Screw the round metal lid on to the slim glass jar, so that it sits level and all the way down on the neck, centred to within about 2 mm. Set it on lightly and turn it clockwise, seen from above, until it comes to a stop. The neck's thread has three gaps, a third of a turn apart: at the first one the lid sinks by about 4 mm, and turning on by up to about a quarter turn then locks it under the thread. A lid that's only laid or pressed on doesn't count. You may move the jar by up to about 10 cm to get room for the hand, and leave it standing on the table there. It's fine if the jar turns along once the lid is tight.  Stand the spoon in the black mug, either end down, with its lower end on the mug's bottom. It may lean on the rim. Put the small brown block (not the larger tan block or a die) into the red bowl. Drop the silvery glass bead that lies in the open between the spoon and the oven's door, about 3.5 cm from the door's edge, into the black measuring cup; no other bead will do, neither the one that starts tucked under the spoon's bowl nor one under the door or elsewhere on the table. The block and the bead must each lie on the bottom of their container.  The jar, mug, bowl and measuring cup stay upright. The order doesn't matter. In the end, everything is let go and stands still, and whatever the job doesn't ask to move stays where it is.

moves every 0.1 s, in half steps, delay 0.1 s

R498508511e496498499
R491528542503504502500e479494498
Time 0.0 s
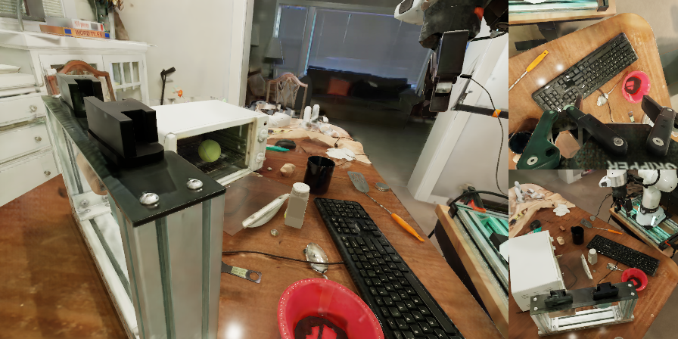C527 R578524350502595470450474417084e688431337

R486558589509506504500e455488499
R488594648516510506500e428482503
R502626696520510506500e402478514
R526652728522510503500e382478530
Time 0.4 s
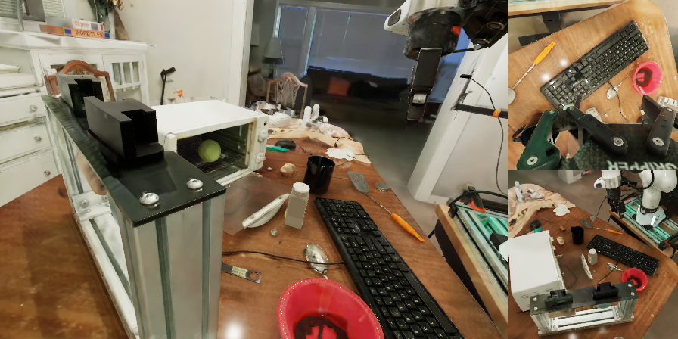C527 R577531363498597474447477418084e683430337

R527616669516504501500e406484529
R551624673517502499500e403488546
R574632681520500499500e403494560
R611650698524500499500e402500579
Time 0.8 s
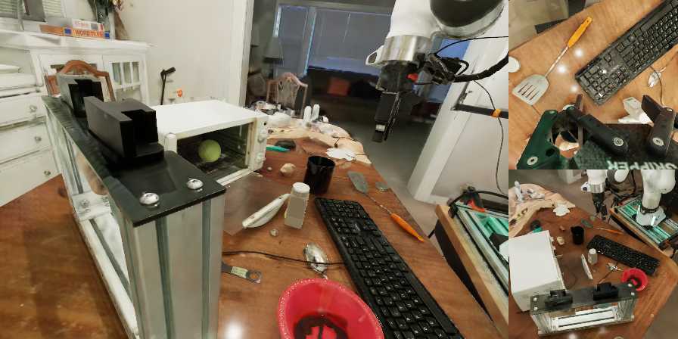C527 R582551391496598483443484419084e669427342

R593614646517498497500e425502566
R609616629515496496500e433508580
R616612615517494497500e443514587
R632614609517494497500e453518593
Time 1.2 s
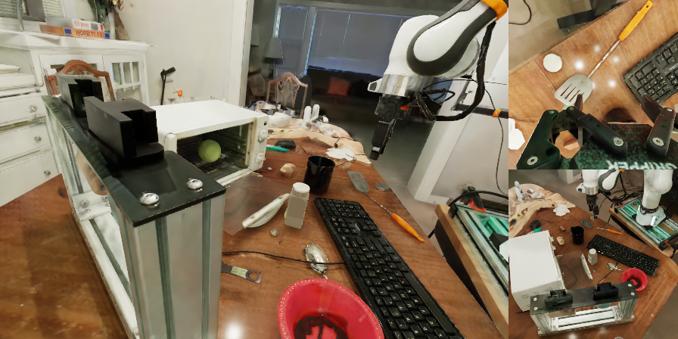C527 R598570414497600492442492419084e657428352

R638608589515494496500e461522594
R619590567512492496500e472522582
R579560543508492498500e484518561
R541532525506494499500e494510534
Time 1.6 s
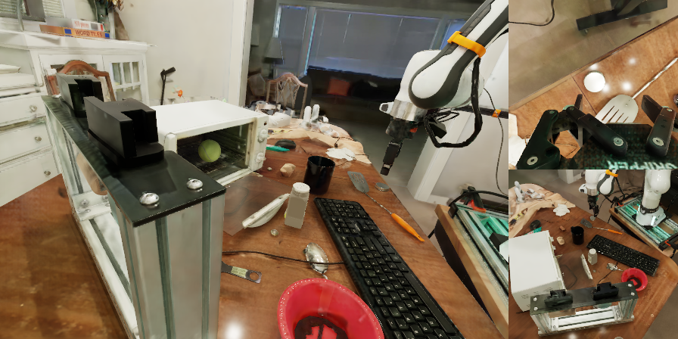C527 R618585427500600498443498418084e652430364

R513510513504494501500
R499498509504494501500
R496494509504496501500
R498494511504496501500
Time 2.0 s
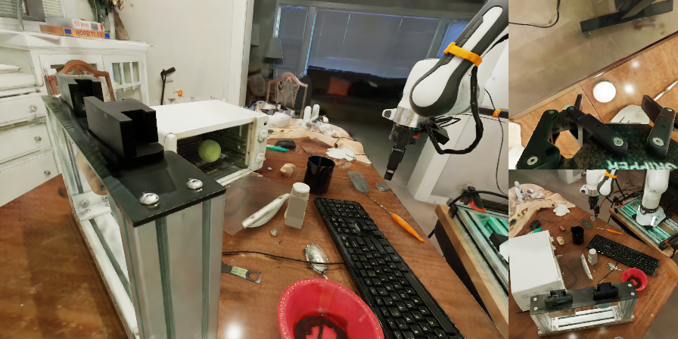C527 R621588428500600498444499417084e651431368

R499494512
R501496510
R501496506
R501496503
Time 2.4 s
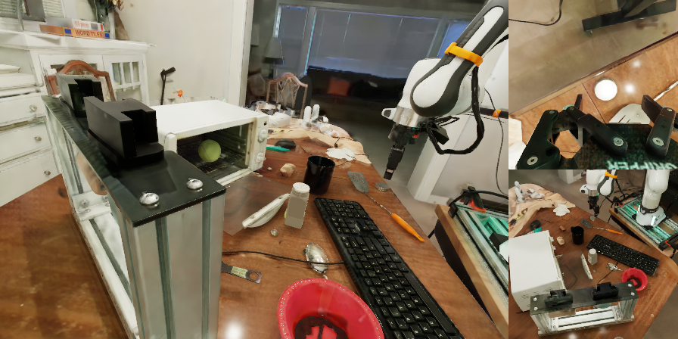C527 R621588429500600500445500416084e651431368

hold
hold
hold
R499504502500488500474
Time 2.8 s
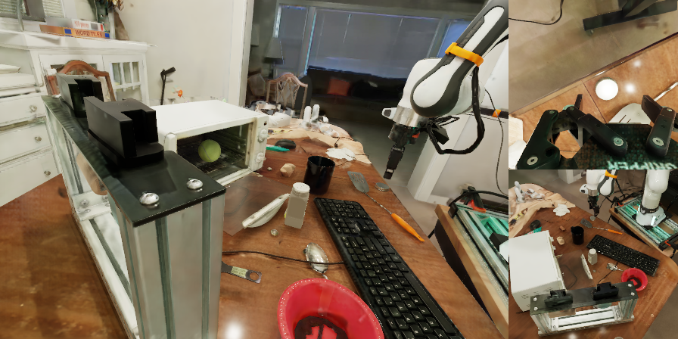C527 R621588429500600500445500416084e651431368

R498512503500474500474
R498520503500464500476
R499526504499462502486
R501538503499472502495
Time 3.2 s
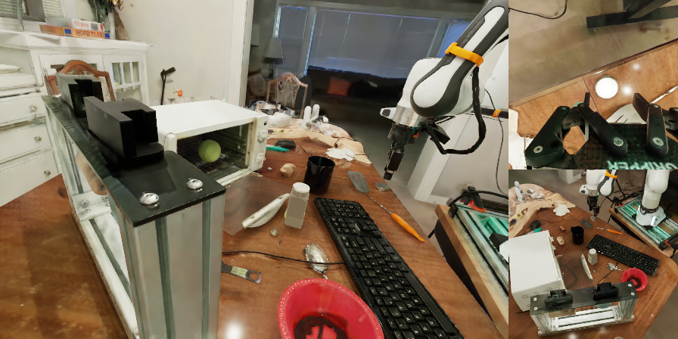C527 R621588430500600501455501411061e651431369

R502546504497484501500
R501540503497492501500
R498540503
R497536505
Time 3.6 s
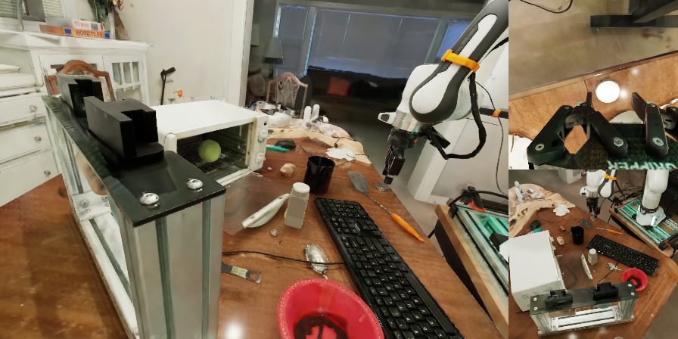C527 R621592430500600501463501407059e649433372

R497536505
R498530503
R498530503
R498530503
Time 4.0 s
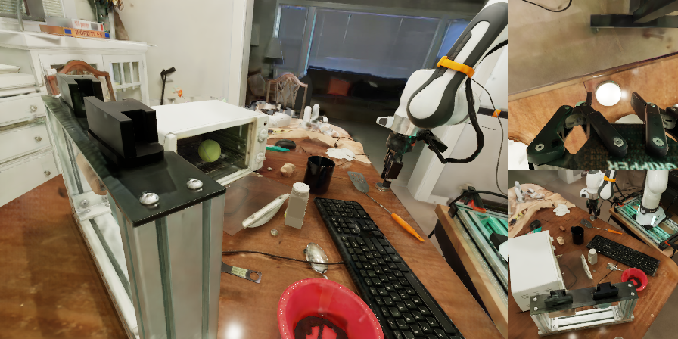C527 R621595429500600501463500407059e648434375

R499532504
R499530504
R499526504
R499520504
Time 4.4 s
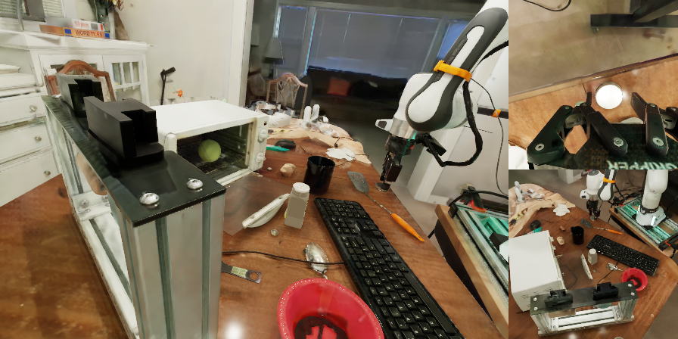C527 R621597429500600501464500407059e647436378

R499516504
R499514504
R499512504
R499512502
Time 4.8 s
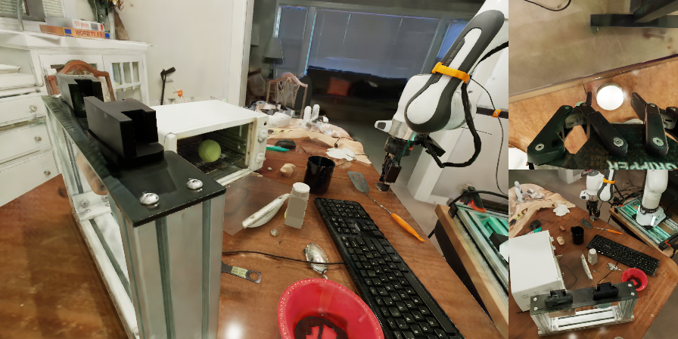C527 R621598430500600500464500407059e646436379

R499510502
R499506502
hold
hold
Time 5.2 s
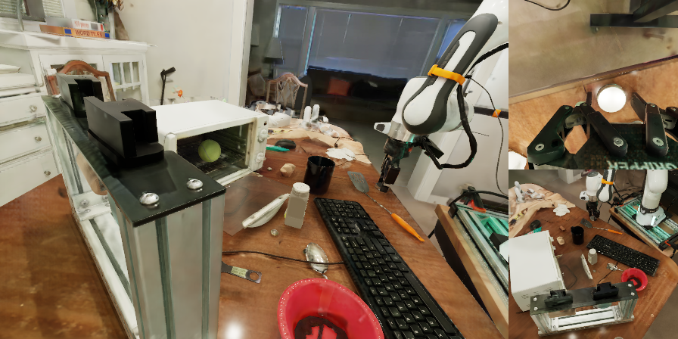C527 R621600430499600500464500407059e645437380

hold
R499496497
R499496497
R499496497
R501496498
R501496498
R501496498
R501494498
R501492498
R501492498
R502492497
R502494497
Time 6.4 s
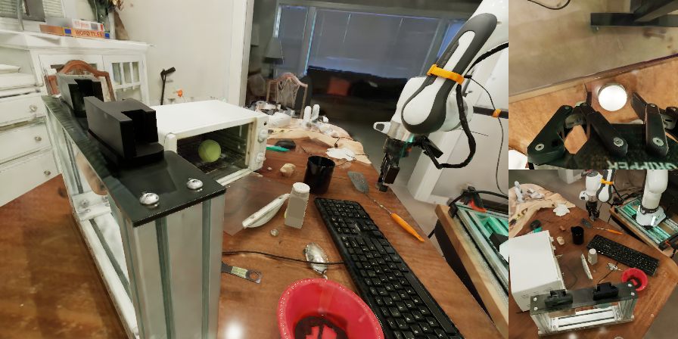C527 R621599431499600500464500407059e645437380

R502496494
R503496492
R503496492
R503496492
R502498494
R502498494
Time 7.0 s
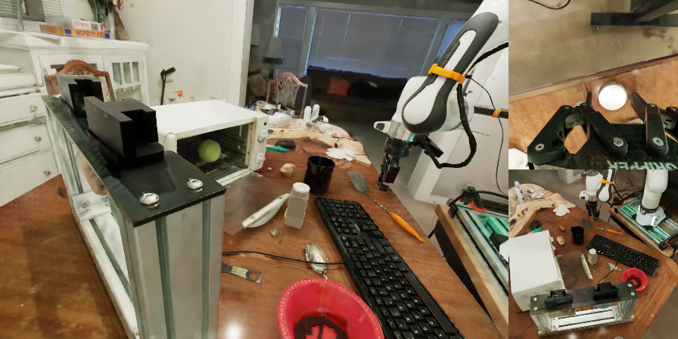C527 R621599431499600500464500407059e646437380

hold
hold
hold
hold
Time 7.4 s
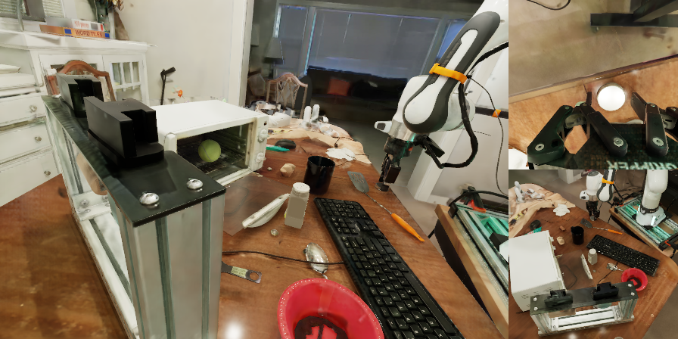C527 R621599430499600500464500407059e646437379

hold
hold
hold
R499500502500502500460
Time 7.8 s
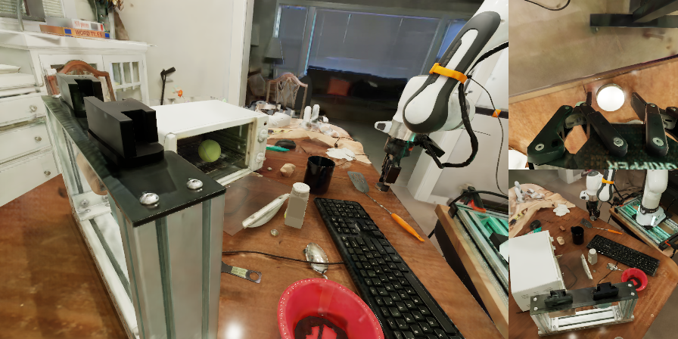C527 R621599430499600500464500407059e646437379

R499500502500502500460
R499500502500502500460
R499500502500502500460
R499502502500500500460
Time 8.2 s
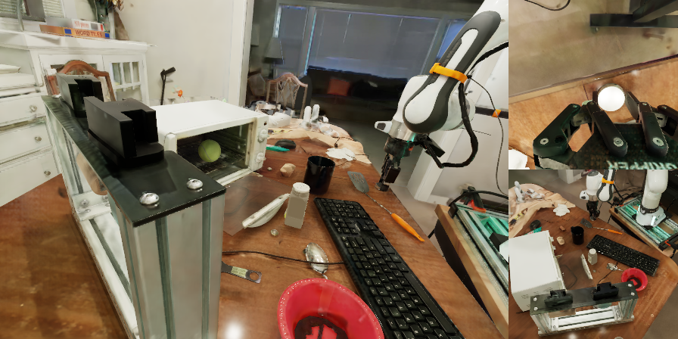C527 R621598430499600500464500407043e646437379

R499502502500500500460
R499502502500500500460
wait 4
R494476498500498500490
R489452495500494500490
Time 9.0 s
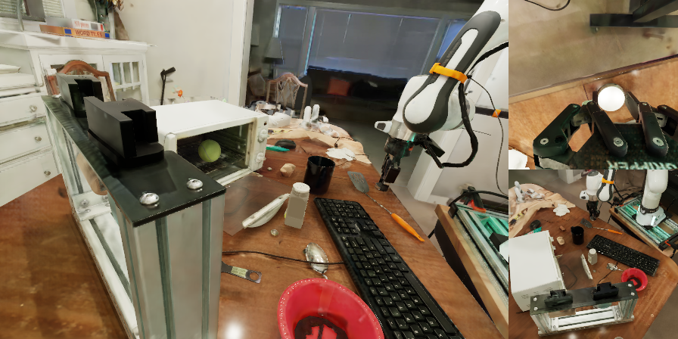C527 R621598430499600500464500407043e646436379

R475444483500478500490
R464444474503462499490
R458452462503450499490
R460464455503442499490
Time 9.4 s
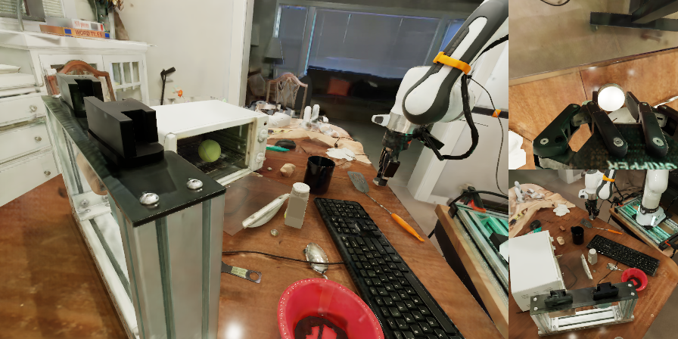C527 R616592428499600499472499404043e647434373

R463470451501438498490
R465472455501438498490
R465472458501436498490
R464472460503436499490
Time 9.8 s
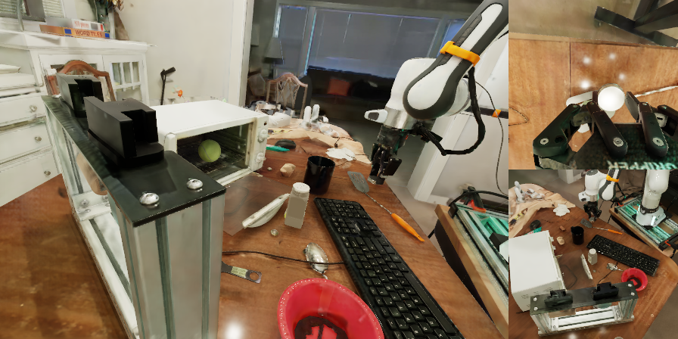C527 R608588422499600499499499400043e648432367

R465472458503436499490
R465474458503438499490
R465474458503438499490
R464474460503438499490
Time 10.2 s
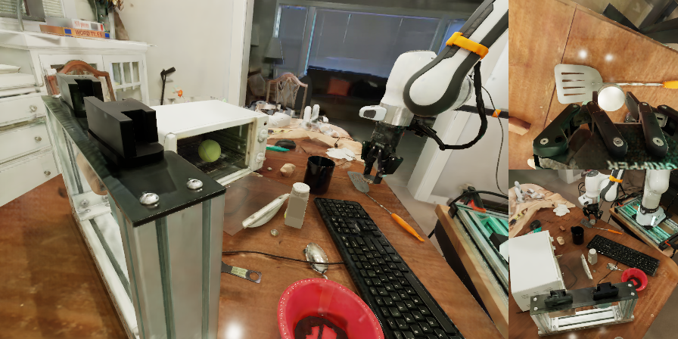C527 R600585416499600499528499404043e648430363

R464472460503438499490
R463472461503438499490
R461472462503438499490
R458472465502438501490
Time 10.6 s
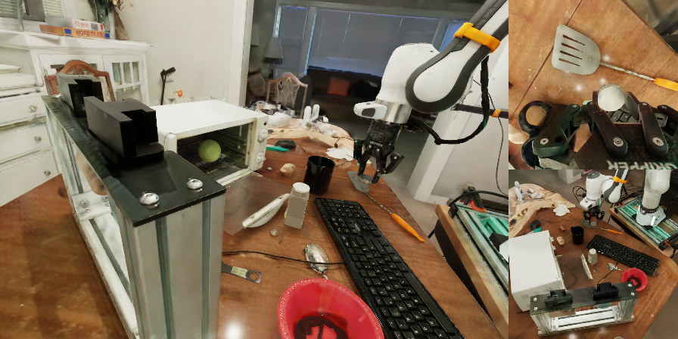C527 R593582409500600499555499416043e648429358

R456472466500438500490
R454472467500438500490
R453472466500440500490
R450474467500440500490
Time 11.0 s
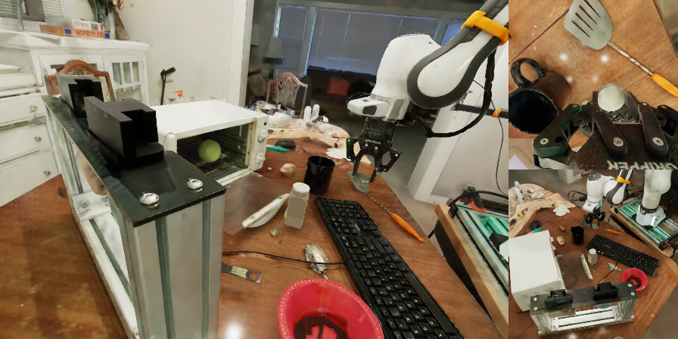C527 R586578403500600499577499436043e649429354

R451474465500440500490
R450474467501438503490
R452474468501438503490
R452474468500438500490
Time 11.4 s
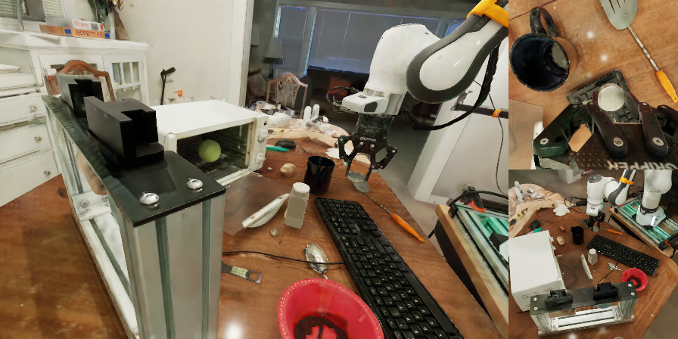C527 R578575397500600499592500461043e649429352

R452474468500440500490
R450474467500440500490
R449476469500440500490
R451476470500438500490
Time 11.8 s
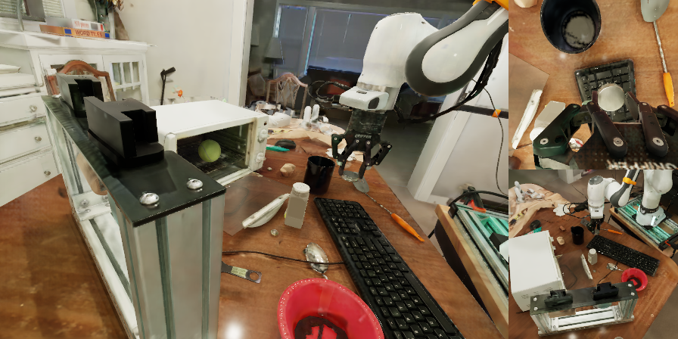C527 R570572391500600499599500488043e648429350

R451476470500438500490
R449478471500438500490
R449480471500438500490
R447480472500438500490
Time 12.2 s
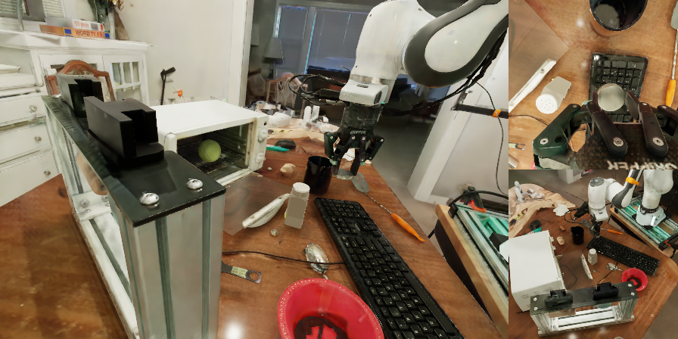C527 R563568385500600499599500517043e648429349

R447482472501438498490
R446486474501438498490
R446488474501438498490
R444490475501438498490
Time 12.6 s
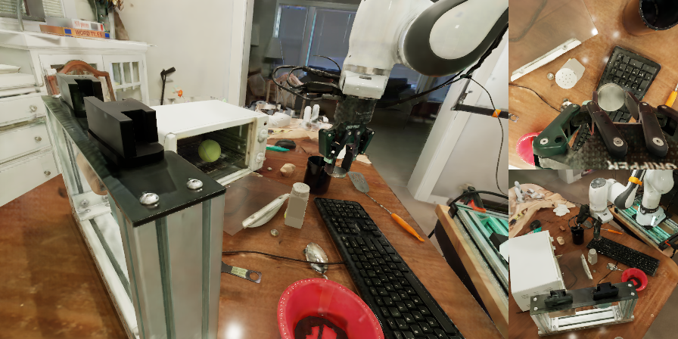C527 R555563378500600499590501544043e647429348

R443490477501438498490
R445490478501440498490
R457496488501454498490
R462504492501460498490
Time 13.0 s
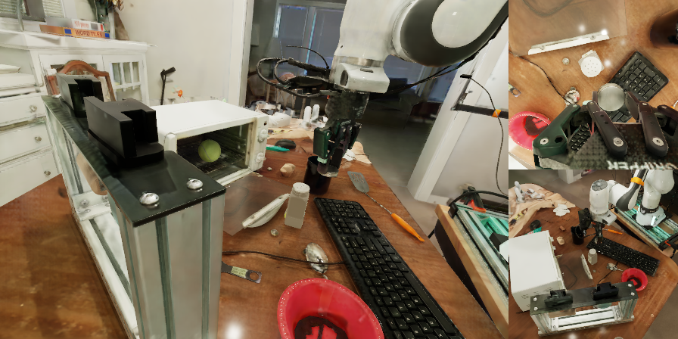C527 R548560372500600499574501567043e645429349

R467512495501464498490
R467516495501468498490
R476516501501476498490
R481522507501482498490
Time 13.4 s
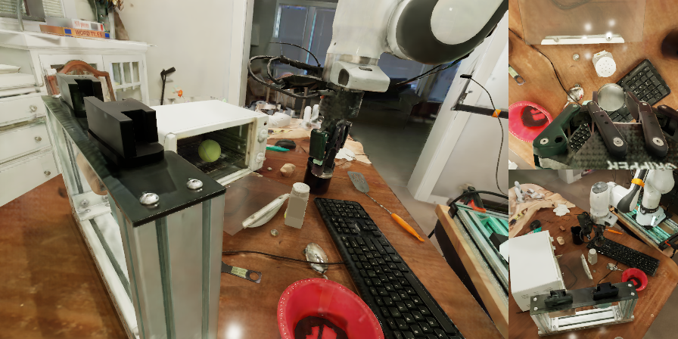C527 R544560369500600499564501577043e642430350

R488526511501488498490
R489528512501490498490
R489530512501492498490
R488530514502492501490
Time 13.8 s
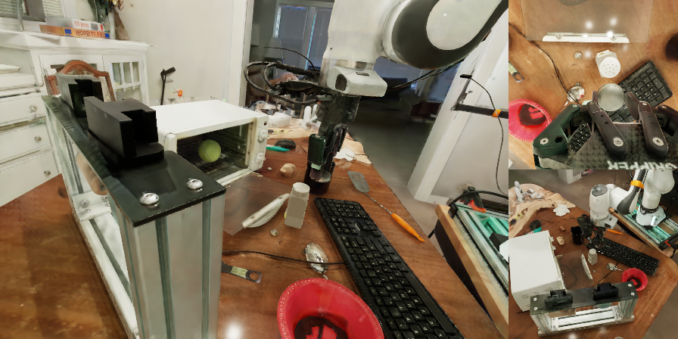C527 R543562369501600499561500579043e640431351

R486528514502494501490
R486522514503494502490
R483518515502494504490
R483514515504496505490
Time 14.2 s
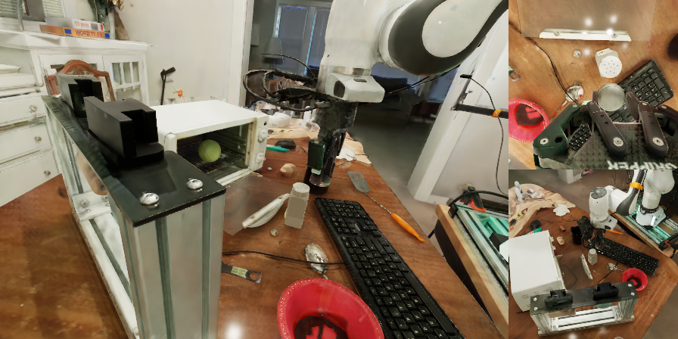C527 R544565368503600498560500580043e639431352

R483512515504496505490
R483512515504496505490
R483512515504496505490
R487512513
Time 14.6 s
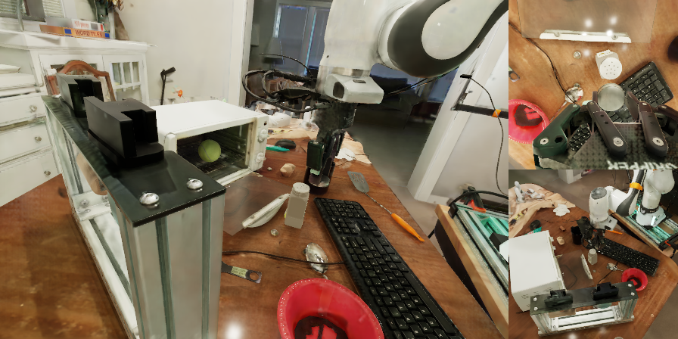C527 R543565369502600499559500581043e638431353

R492508512
R496504509
R498500506
hold
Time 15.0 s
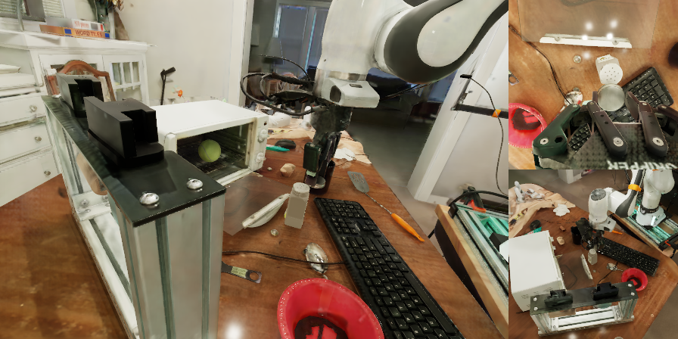C527 R542566370501600500558500581043e637432354

hold
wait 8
R489502509
R476504522
R468512527
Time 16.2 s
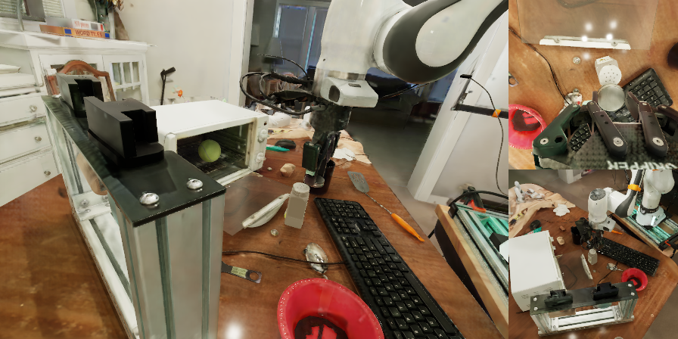C527 R541566371500600500558499581043e636432355

R466522526
R475534517
R483542508
R488534504
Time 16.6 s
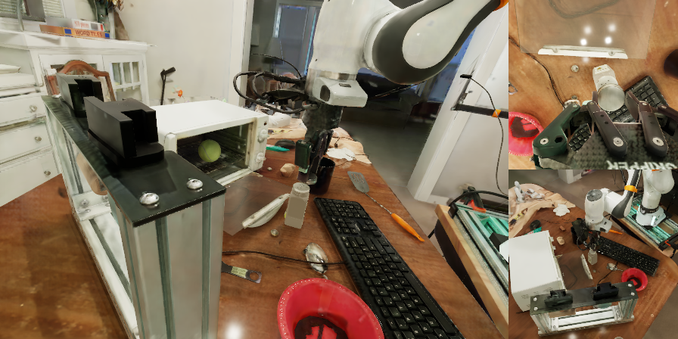C527 R538567374500600501558499581043e634434357

R489530502
R491526503
R491524503
R491526503
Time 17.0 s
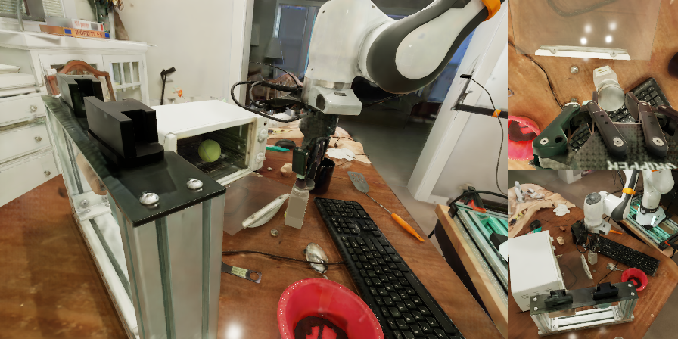C527 R538571374501600500559499581043e632435359

R492528502e482514527
R494532501e481516528
R494530501
R493524500496534499490
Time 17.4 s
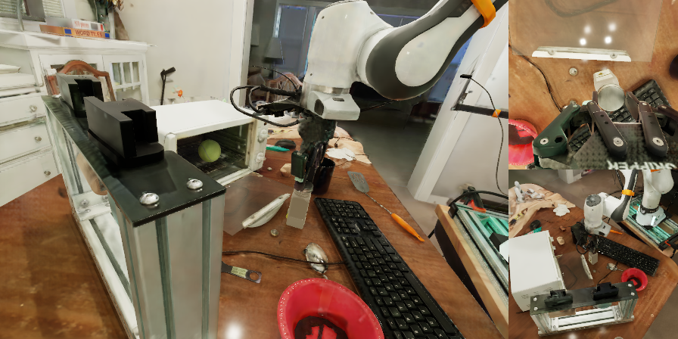C527 R538573375501600501558499581043e630436361

R492516497497568501490
R493512496497592501490
R495512497497604501490
R494512494497610501490
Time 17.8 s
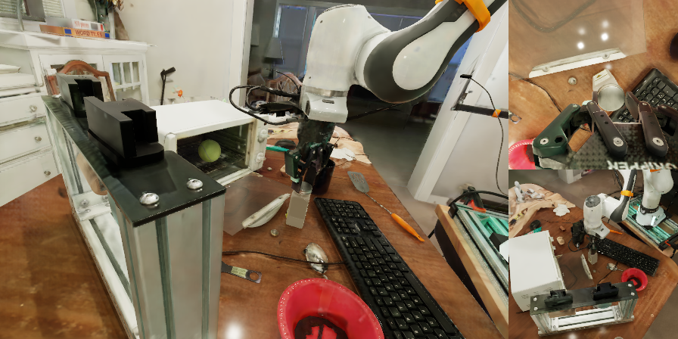C527 R537574375501600501581499558043e630436362

R496512492496612502490
R498512492494614501490
R500512493494614501490
R502512494496614499490
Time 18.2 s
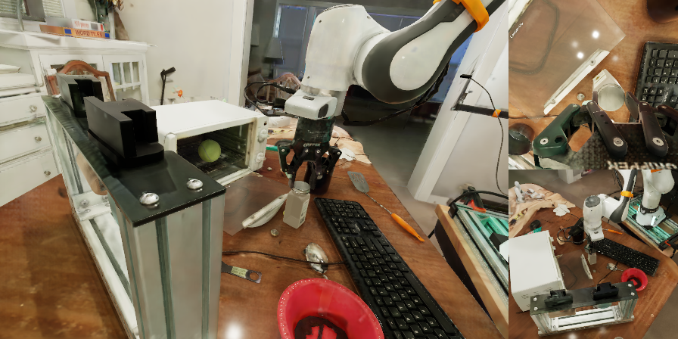C527 R537574376500600501600500504043e629436361

R503512492497614501490
R502512489497614501490
R502512487497614501490
R502512487494616501490
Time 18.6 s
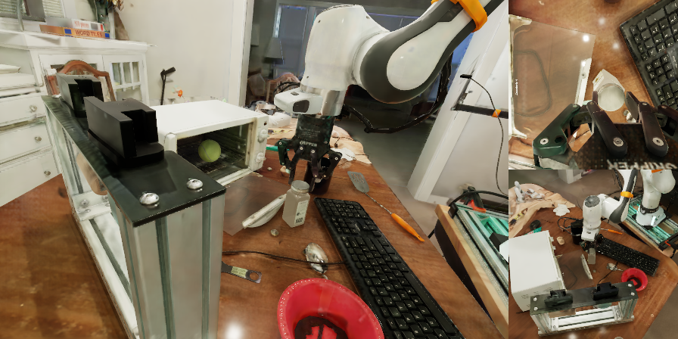C527 R537574376500600501586501448043e629436359

R502512489494616501490
R502512489496614502490
R504512491497614501490
R504512491497580501490
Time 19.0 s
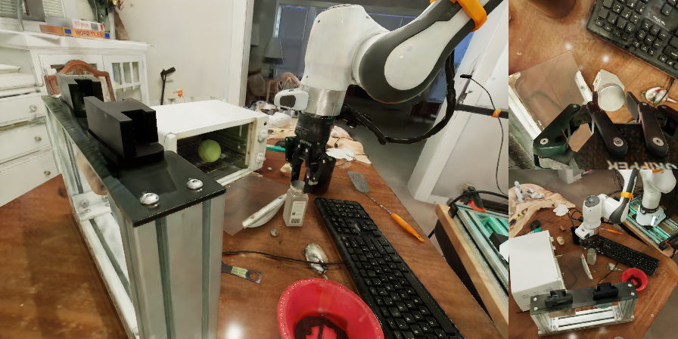C527 R537574375499600501542501409043e628436358

R504512491496548499490
R506512492496522499490
R506512492496512499490
R506512492497506501490
